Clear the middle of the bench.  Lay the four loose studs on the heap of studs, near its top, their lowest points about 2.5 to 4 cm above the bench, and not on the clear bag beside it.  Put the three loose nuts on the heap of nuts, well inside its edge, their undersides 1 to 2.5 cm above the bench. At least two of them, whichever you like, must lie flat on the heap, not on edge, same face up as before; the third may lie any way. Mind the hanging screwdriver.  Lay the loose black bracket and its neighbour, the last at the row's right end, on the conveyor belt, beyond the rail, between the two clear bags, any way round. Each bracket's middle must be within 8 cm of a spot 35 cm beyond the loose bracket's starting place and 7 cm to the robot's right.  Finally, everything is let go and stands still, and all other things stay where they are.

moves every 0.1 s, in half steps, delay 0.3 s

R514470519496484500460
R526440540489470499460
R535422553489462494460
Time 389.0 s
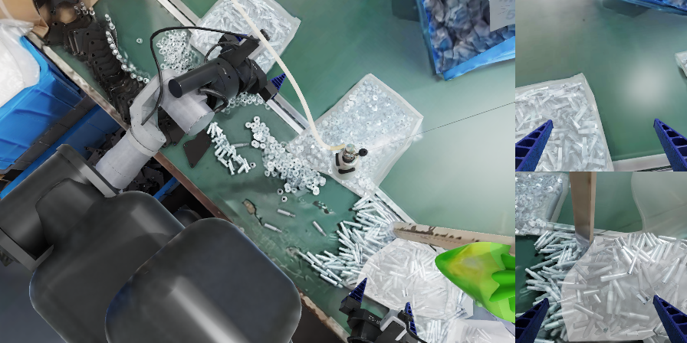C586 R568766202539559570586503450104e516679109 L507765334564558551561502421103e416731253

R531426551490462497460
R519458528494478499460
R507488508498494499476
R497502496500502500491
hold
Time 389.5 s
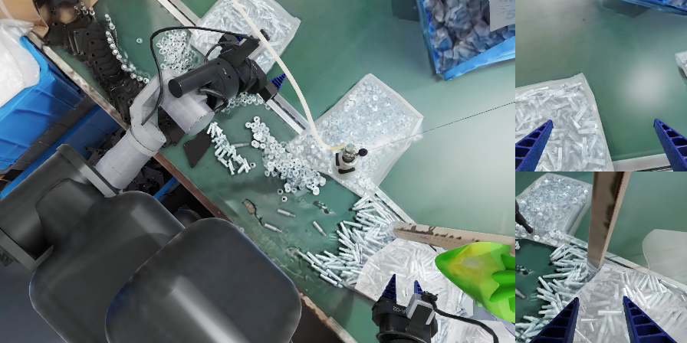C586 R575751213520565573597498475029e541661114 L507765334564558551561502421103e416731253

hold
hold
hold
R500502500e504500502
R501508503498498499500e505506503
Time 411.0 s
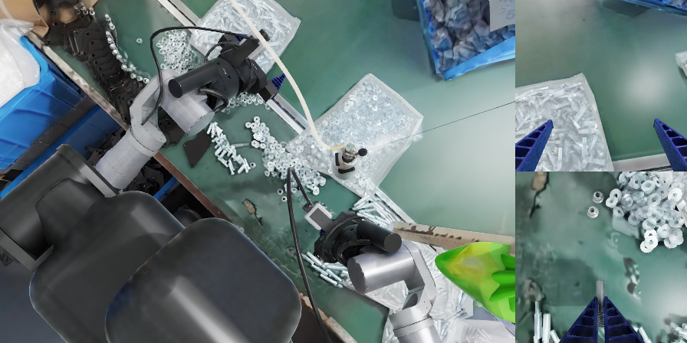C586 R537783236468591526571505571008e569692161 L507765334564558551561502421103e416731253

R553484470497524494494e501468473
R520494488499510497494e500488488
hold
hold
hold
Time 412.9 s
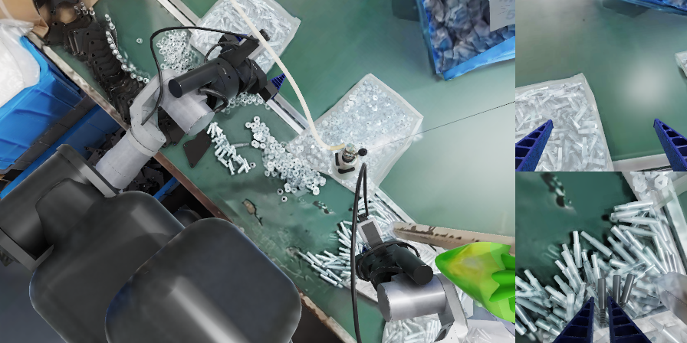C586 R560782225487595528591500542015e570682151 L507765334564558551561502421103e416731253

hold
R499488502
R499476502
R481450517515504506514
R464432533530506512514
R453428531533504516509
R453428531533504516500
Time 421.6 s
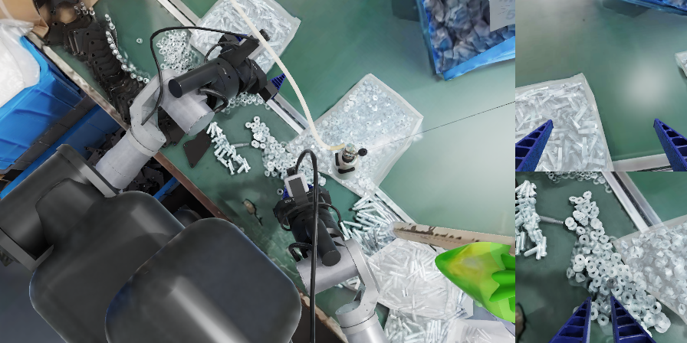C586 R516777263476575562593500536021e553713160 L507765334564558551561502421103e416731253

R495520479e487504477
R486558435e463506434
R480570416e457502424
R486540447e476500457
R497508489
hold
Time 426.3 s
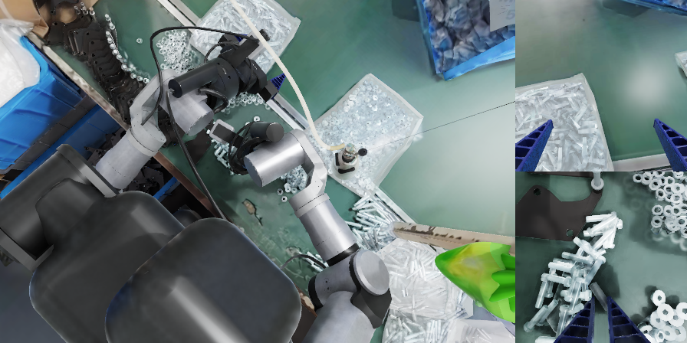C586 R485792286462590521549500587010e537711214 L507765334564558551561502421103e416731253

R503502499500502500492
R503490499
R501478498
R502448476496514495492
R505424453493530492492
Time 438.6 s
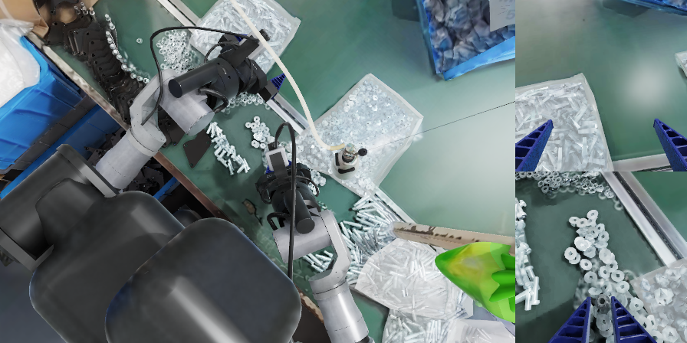C586 R507787277478575563594500533022e542723173 L507765334564558551561502421103e416731253

R497468480495520502500
R497488496
hold
hold
hold
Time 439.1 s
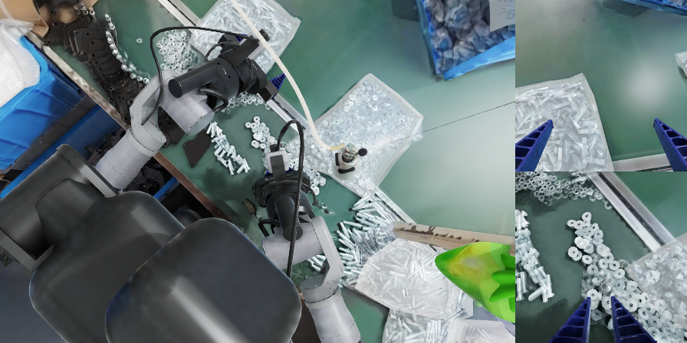C586 R508779273486577562598501521022e539724171 L507765334564558551561502421103e416731253

R502502496497504501500e496502503
R502512488490516501500e483508506
R502520476483532502500e465516510
R502524462476546503500e449522513
R504518455474556502500e439522515
R506510451478560502500e438518514
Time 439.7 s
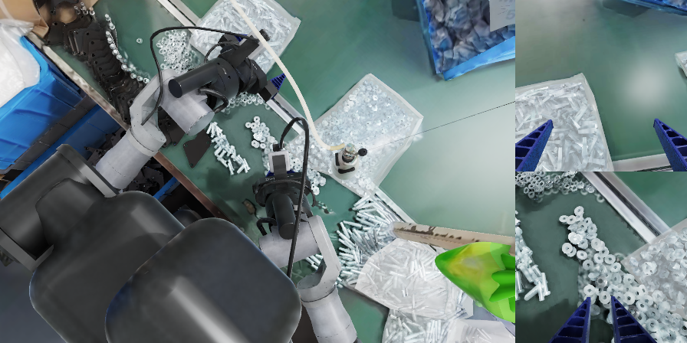C586 R509781271491580559599503511022e536725172 L507765334564558551561502421103e416731253

R505504450481556501500e443514512
R503498458486546501500e455510512
R500496475493530501500e470506509
R499498490496512498500e488502505
hold
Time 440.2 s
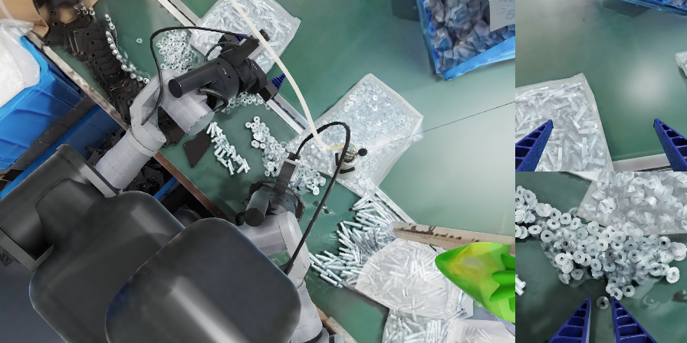C586 R512784258517591538590501457022e522730175 L507765334564558551561502421103e416731253

hold
hold
hold
R501512503500512500506
R498524504500524500506
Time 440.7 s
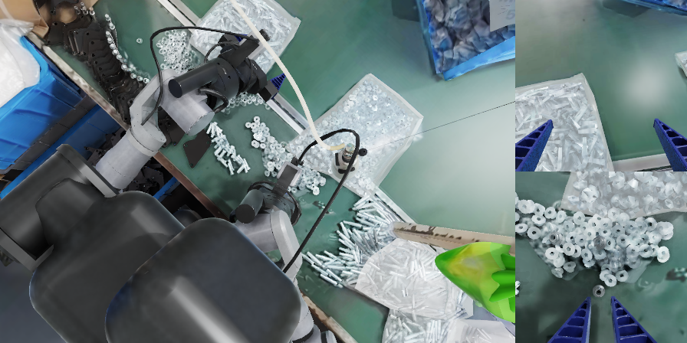C586 R512784257520591535588500452022e519730176 L507765334564558551561502421103e416731253

R494518499499516502500
R495520497499508502500e512498507
R498526499500510500500e518498510
R503528499499510497500
R500518500
R498512499
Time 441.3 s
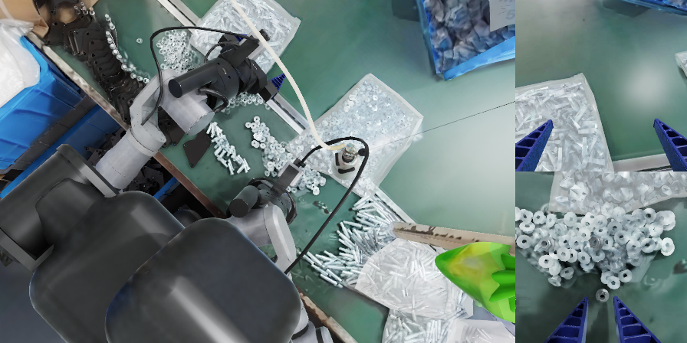C586 R511789257524591533580500440027e517730178 L507765334564558551561502421103e416731253

R498508499499500502474e516498504
R499504497499500502474e518498505
R503500499500498500486
R499500497500500500490
R500500500500500500490
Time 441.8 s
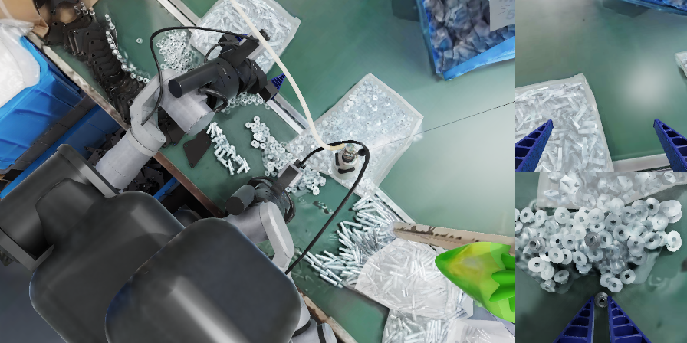C586 R511792258525591532578500438011e519730179 L507765334564558551561502421103e416731253

R500500500500500500490
R500488500
R500476500
R497448526500484500490
R493428551500468500490e543484558
R497450542504480500490e538486544
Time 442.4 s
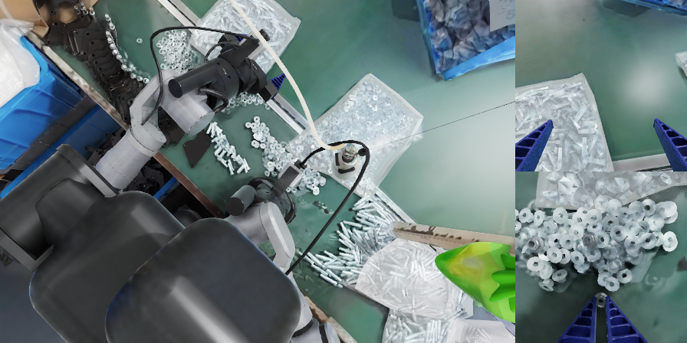C586 R511790257526591531578500438011e521730181 L507765334564558551561502421103e416731253

R506482515504494497490
hold
hold
hold
hold
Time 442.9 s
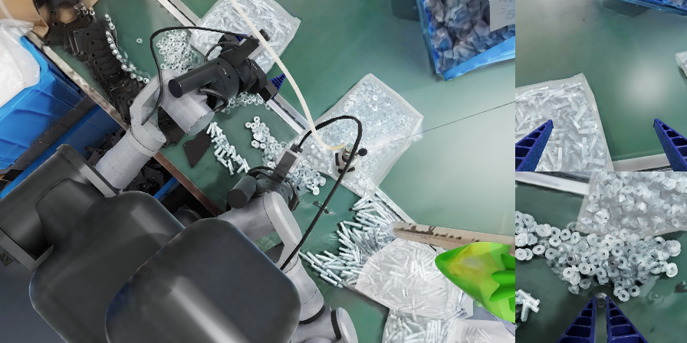C586 R510781263521591535586500449011e526728187 L507765334564558551561502421103e416731253

R499502502500496500490e504500502
R497506505497486501490e510498503
R497508510496472500490e518494505
R499510513496462500490e527492506
R500512516496454500490e534488505
R501510519498450499490e537486507
R500508521500448500490e539484508
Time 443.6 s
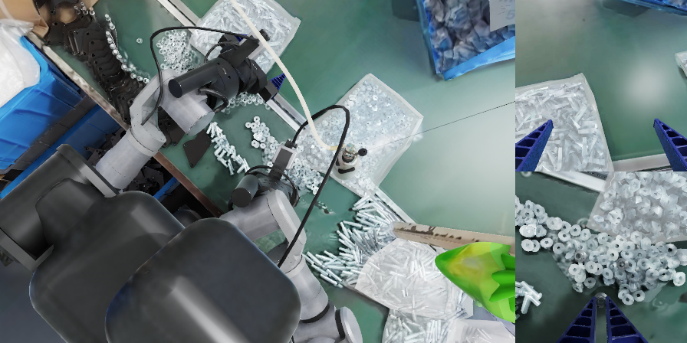C586 R509782265515592536593499463011e528727187 L507765334564558551561502421103e416731253

R501504519500450500490e539482508
R505500521502454501490e536482509
R505496521504458500490e533482507
R506494517506466501490e528484504
R504494514504476502490e521488503
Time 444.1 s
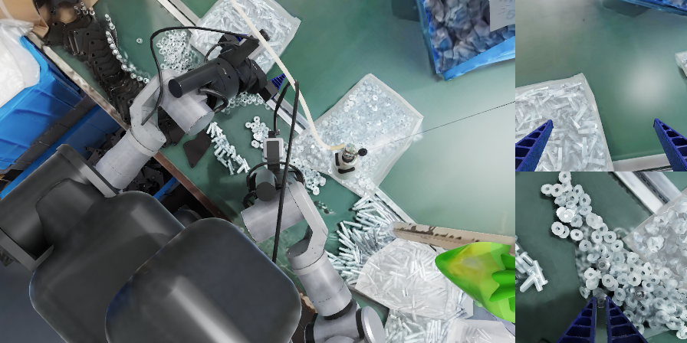C586 R508784270494593537599500514011e538723189 L507765334564558551561502421103e416731253

R506496510502486501490e511492504
R503498506e504496500
hold
hold
hold
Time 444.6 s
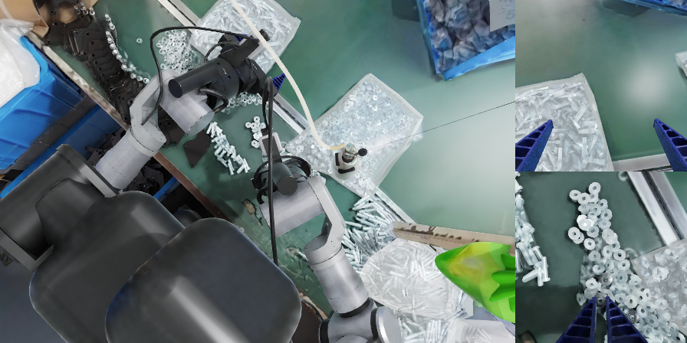C586 R508783272486591538594500533011e543720190 L507765334564558551561502421103e416731253

hold
R502504501
R500508500
R501510498
R500512496
R500512496
R499512497
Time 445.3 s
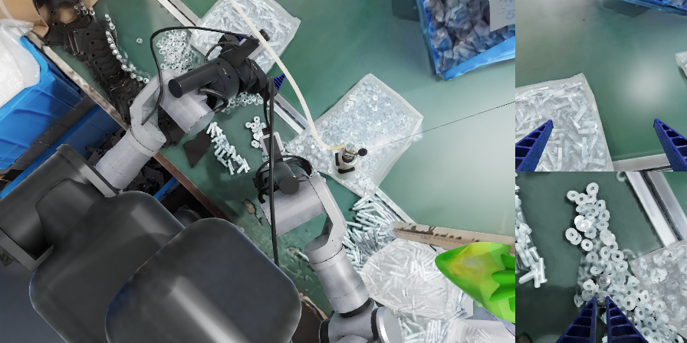C586 R509783273486591538594500533011e543720190 L507765334564558551561502421103e416731253

R499510497
R497510496
R496510498
R498510499
R498508499
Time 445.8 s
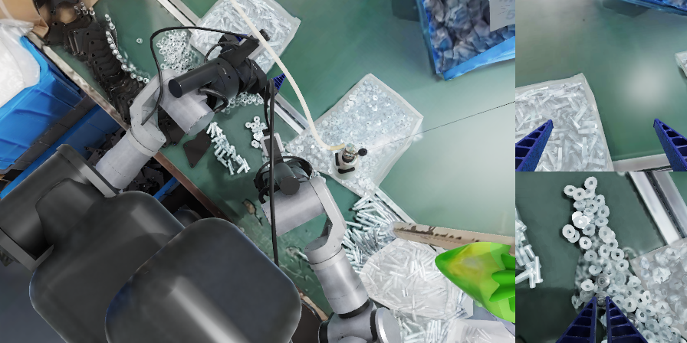C586 R509786272486591538594500533011e543720189 L507765334564558551561502421103e416731253

R496504498500500500514
R496502498500500500511e508496502
R496500498500500500508e507496504
hold
hold
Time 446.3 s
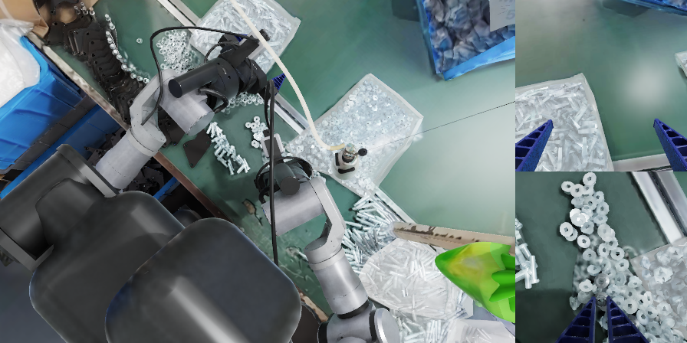C586 R509787272486591538594500533021e543720189 L507765334564558551561502421103e416731253

hold
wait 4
R498486499500500500540
R497470496500500500540
R492448477500500500536
R486432456500500500518
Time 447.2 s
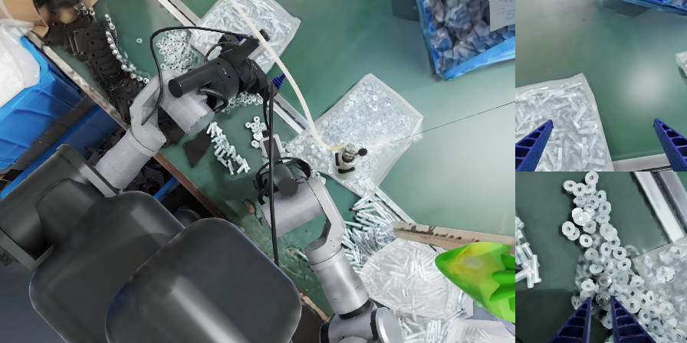C586 R509787272486591538594500533027e544720189 L507765334564558551561502421103e416731253

R479424447502500501507
R479426447
R487456470
R496486491
R502502496
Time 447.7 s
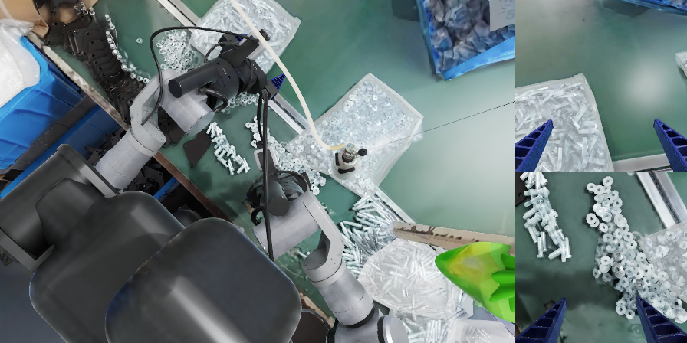C586 R505770262487592538594500533069e546719187 L507765334564558551561502421103e416731253

hold
hold
L480470487500514509478
L459442475499526518478
L469452490503516511488e449480552
L491482500e478490524
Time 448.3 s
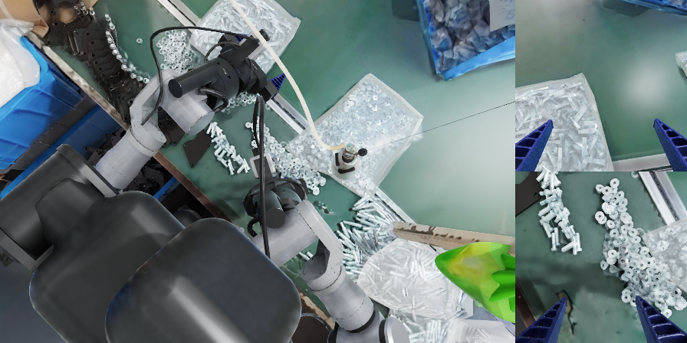C586 R504768261486591539594500533069e547719186 L506764333564559549560502420099e416730254

L500502496
hold
hold
L501486485499514511500
L499472472498528520500
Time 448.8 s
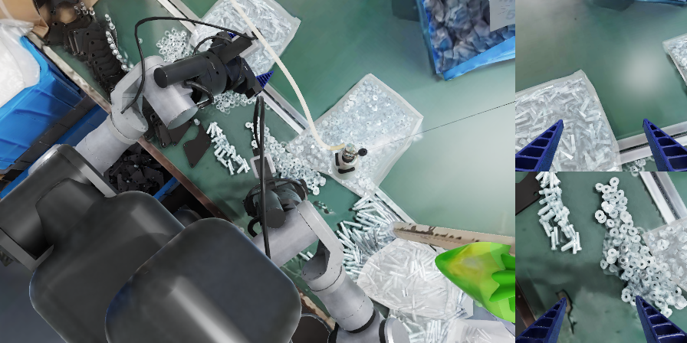C586 R504768261486591538594500533069e547719186 L502757331565563544552506415082e408727262

L502472488501518510500
L501488503
hold
hold
L505504491501506503500e500498509
L518516462500526512500e498490533
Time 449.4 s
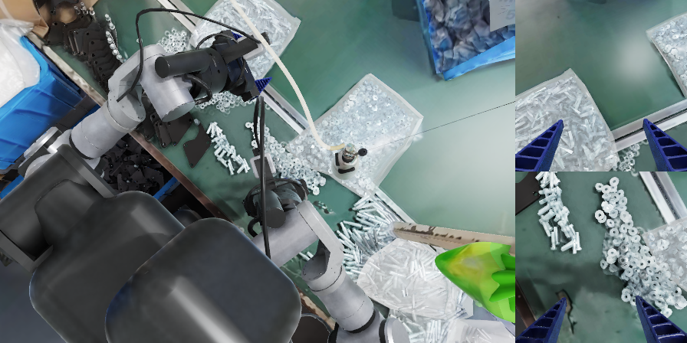C586 R504768261487591538594500533069e547719186 L502754327564568535541509409082e407725271

L528538424500552525500e499476564
L514558400500570537500e500462587
L474576394499580547500e500446600
L422584409498584558500e501430606
L372578443497578567500e503416602
L334562477496568569500e500408591
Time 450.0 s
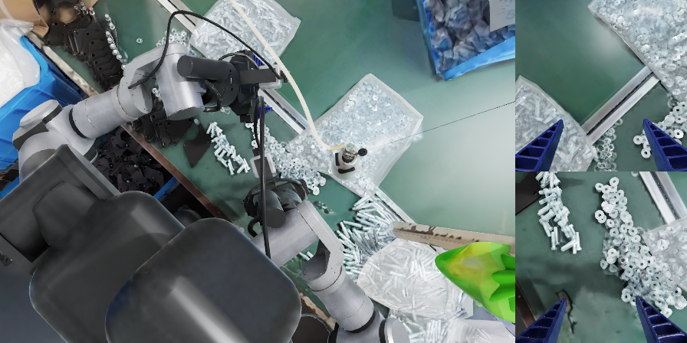C586 R504768261486591538594500533069e547719186 L503765307554584504490512401082e406717286

L321536506495554563500e496408573
L331512526494538556500e495416554
L365496529495524543500e498434538
L419492522497512526500e498460520
L467496509499504511500e501486507
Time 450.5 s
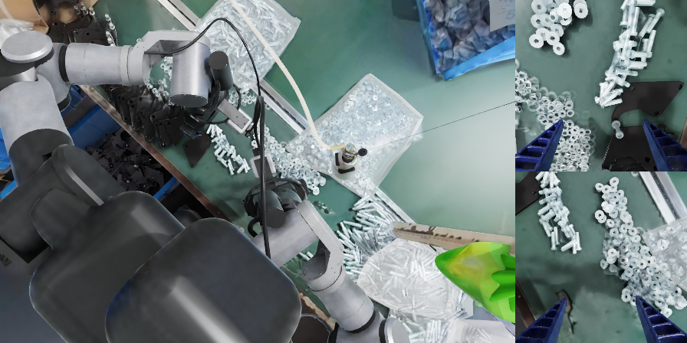C586 R504768261486591538594500533069e547719186 L463778301495598482438483424082e405698306

L495498502
hold
hold
hold
L496512498500514500500
